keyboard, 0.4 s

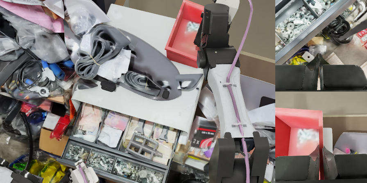R 202 840 580, 16 53 83, 96 11 -26, 4. L -138 998 166, 68 61 41, 52 0 -86, 0. Camera 2197, 0 91 42, 100 0 0

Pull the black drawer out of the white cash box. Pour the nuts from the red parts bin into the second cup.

R> x4 L> w1
